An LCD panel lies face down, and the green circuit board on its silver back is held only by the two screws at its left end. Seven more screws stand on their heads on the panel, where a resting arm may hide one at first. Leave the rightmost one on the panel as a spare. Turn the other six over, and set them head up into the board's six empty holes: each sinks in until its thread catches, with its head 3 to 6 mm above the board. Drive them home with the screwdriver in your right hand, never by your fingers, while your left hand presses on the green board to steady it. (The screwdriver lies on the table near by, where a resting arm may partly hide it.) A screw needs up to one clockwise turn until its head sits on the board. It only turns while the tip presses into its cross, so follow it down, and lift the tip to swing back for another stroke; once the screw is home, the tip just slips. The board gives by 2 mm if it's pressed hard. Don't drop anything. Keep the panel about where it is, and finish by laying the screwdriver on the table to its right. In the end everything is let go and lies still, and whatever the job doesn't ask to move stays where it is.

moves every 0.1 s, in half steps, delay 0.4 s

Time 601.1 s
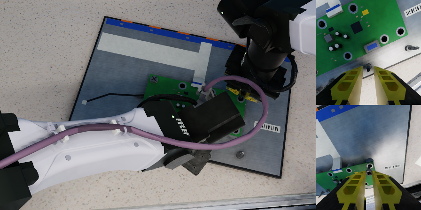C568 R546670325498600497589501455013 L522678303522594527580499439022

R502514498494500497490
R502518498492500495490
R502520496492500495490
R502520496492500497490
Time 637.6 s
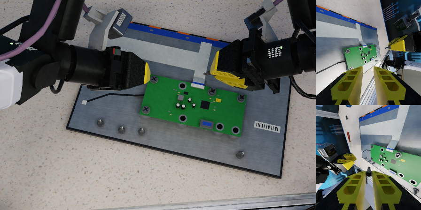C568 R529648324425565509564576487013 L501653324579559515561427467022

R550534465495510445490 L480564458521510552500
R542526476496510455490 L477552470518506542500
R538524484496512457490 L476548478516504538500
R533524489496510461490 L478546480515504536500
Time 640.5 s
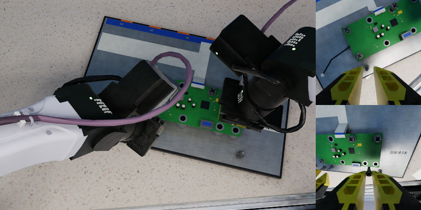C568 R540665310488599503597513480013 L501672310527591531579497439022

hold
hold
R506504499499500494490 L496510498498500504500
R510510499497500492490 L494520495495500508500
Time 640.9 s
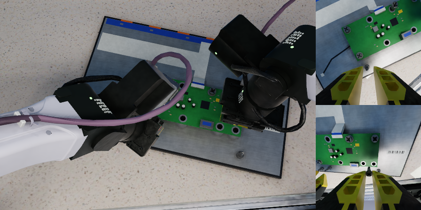C568 R541665309490599503597510479013 L501672310527591531579497438022

R510510499497500492490 L494518495497500506500
R508510497497500492490 L494516495497500506500
R508510497497500494490 L494514497497500506500
R506510497497500494490 L494516495497500506500
R506510497495500493490 L494518495497500506500
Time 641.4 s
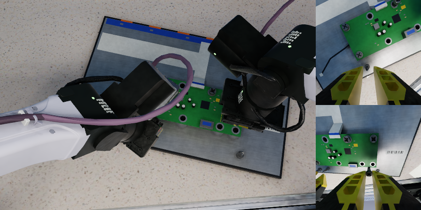C568 R541666309492600502597508479013 L500674309525592529579498438022

R506512497495500493490 L494516495497500506500
R504510496495500493490 L494516495
R504506496 L494514497
R504502498 L496508498
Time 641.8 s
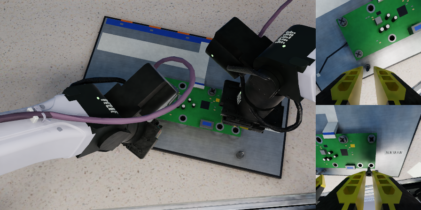C568 R542668309495600500598505479013 L500676309523593528579499439022

R502500498500500500490 L498504498
R500500496 L498502498
hold
hold
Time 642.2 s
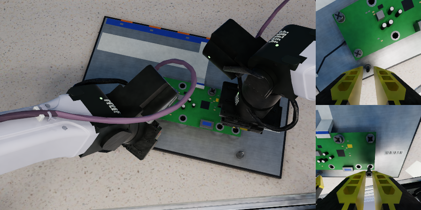C568 R542669309497600498598502479013 L499678308521594527579500438022

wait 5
R504508496496500498490
R505516494494500495490
R507522495493500493490
R507526493489500493490
R507528495489500491490
R504528496489500491490
R502522498493500493490
R502520498492500495490
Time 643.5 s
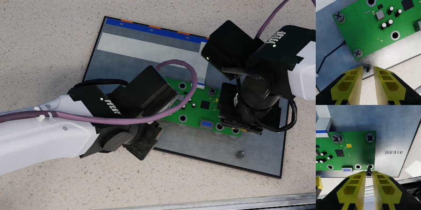C568 R542670308499600497598501478013 L499678308521594527579500438022

R502520498491500493490
R502518498491500493490
R502514496492500495490
R502514496494500497490
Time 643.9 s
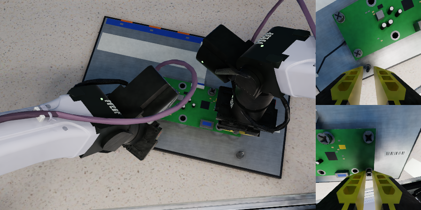C568 R543674308502600494598496478013 L499678308521594527579500438022

R502514496
R502514496
R502514496
R502514496
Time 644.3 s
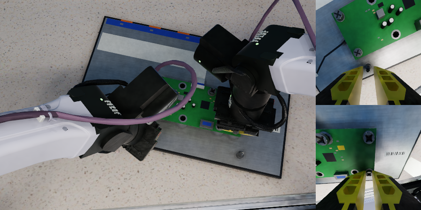C568 R543674308504600492598494479013 L499678308520594527579500438022

R502514496
R502514496
R502508496494500497514 L502498500498500498478
R502500496494500497507 L500498500498500498478
R502488496494500497505 L500496500498500500494
R502470498 L502492500498500498495
R500456500500500516500 L500478502493496485495
R500446502503498532500 L500462502487492471495
R497434508506498545500 L500444504482488458495
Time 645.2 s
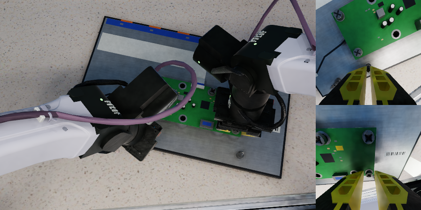C568 R543675308505599491597493479021 L499678308520594527579500438006

R497432510505496551500 L503426510481486448495
R487442515505494553521 L509420513481486444495
R478448518505490555521 L511422511477488444495
R465450527506490559512 L513426515475488443495
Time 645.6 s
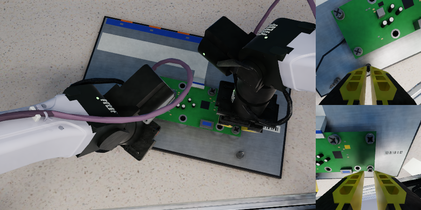C568 R542669310498600494597501478020 L498677308524594524580495440006

R456450536510488561500 L514426519476490441495
R450450543514488564500 L518422526478490440495
R445446549518490566500 L521414534482490438495
R441444555520490568500 L526408545486490436495
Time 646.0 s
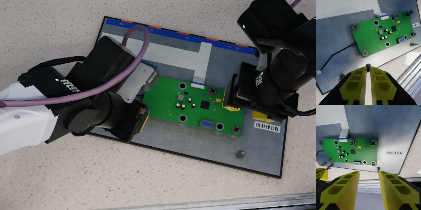C568 R543660313476597497594523476040 L497668312543588520581473448006

R438444556522490568500 L529402553488490435495
R438448556522490568500 L530402559488490433495
R438452556522490568500 L530406565488492433495
R436456558520490568500 L530418567486492434495
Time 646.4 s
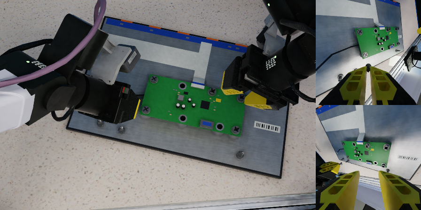C568 R539655319453588499586545477040 L495664315559580513577450461006

R436456560520492568500 L528422567486492434495
R436454560521492570500 L528420569488492435495
R436450560521494570500 L527416573490492435495
R436448558523494571500 L527422571492492437495
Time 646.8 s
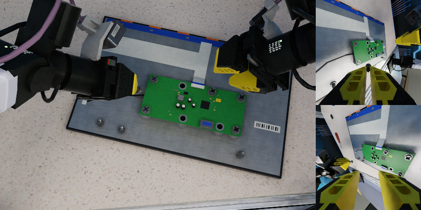C568 R532649326431572504571568481040 L496656322576564514565429473006

R441446555524494565500 L526426565492494441495
R454446544523494554500 L519434550497496451495
R459444534525494551500 L516444540496498455495
R463446525523494548500 L515452530496498459495
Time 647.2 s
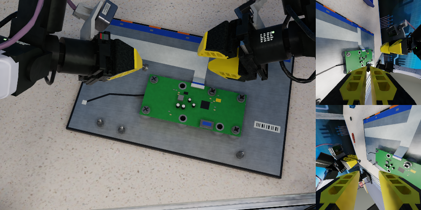C568 R524648333415552506550585484040 L499651331588544516547413486006

R466454517522492544500 L514460525497498464495
R469454509522490538500 L512462521499498468495
R478454504523490530500 L509462515502502474495
R480454498523490532500 L509464509502502474495
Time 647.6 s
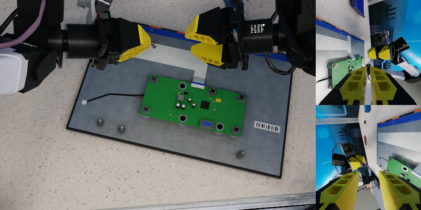C568 R518646340406532510531594486040 L503646339594527520528404494006

R480462494523490534500 L512468505501500472495
R479470492521490536500 L514474503497498468495
R481468490521492534500 L514476503499498470495
R487458489523492528500 L512470503502500478495
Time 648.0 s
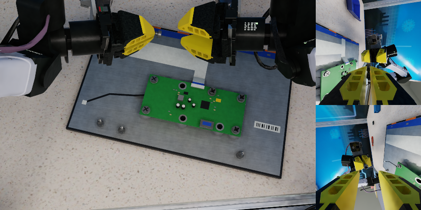C568 R514644343402519512517598489040 L504644343596516523517401499006

R495454487524492520500 L506466503508500485495
R499460486521494514500 L502468502511500489495
R501472486517494510500 L502476502509500493495
R501478486515494508500 L502482502509500495495
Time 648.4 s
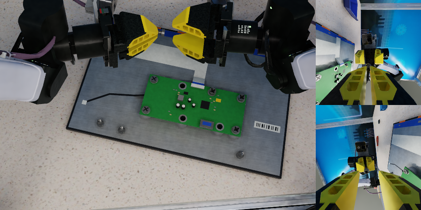C568 R511645344401507512506599489040 L506645343597507524506400505006

R502480484515494508500 L500486502507502495495
R502482484515494508500 L500486502507502495495
R502484484515494508500 L500486500506502497495
R501484486514494505500 L500490500506502497495
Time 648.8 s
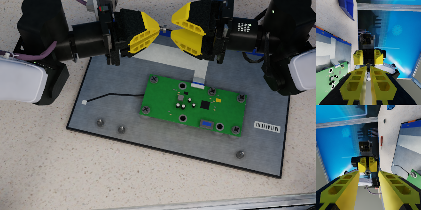C568 R511642344401502512501600492040 L506642344597503525502400504006

R501486486514494505500 L500490500506502497495
R501488486514494505500 L500490500506502497495
R501488486514494505500 L500490500506502497495
R501488486514494505500 L500490500506502497495
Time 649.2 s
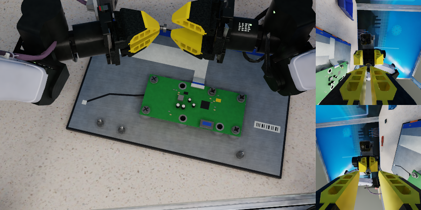C568 R511641344401501512500600493040 L506642344597502525501400504006

R501488486514494505500 L500490500506502497495
R501488486514494505500 L500490500506502497495
R501490486512494505500 L500492500
R501492490510496503500 L500494502
R499492494508496503500
R500494496506498503500
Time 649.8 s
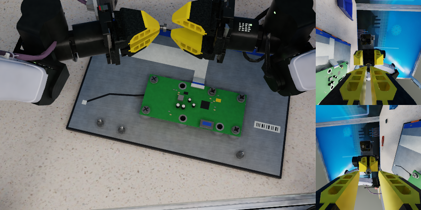C568 R511641344401500511499600495040 L506641344597502525501400503006

R500494498
R500494498
R500496498
R500496498
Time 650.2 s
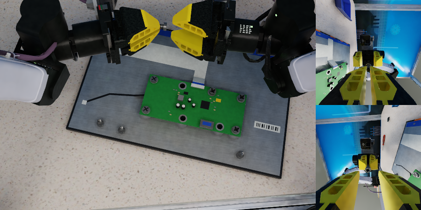C568 R511641343400499510498600497040 L506641344597500525500400501006

R500496498
hold
R496496496 L506498497
R493498493502496500500 L511498493500504500495
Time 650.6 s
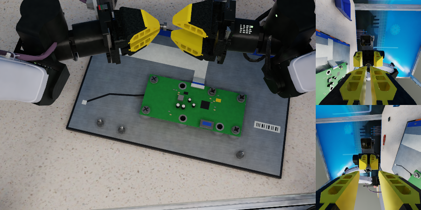C568 R511640343400498509498600498040 L506641344597500525500400501006

R491498491 L513498491
R491498491 L515498489
R494498495 L515498491
L511498495
L506496497
R500498502 L504496498
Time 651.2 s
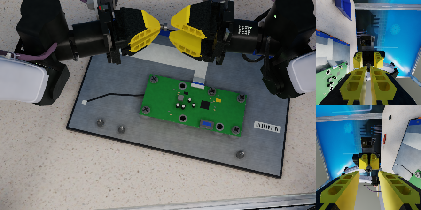C568 R510640342400498508498600499040 L507641343597500524500400501006

L504496498
L504496498
L504496498
L504496498
L504496498
L504496498
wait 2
L498496502
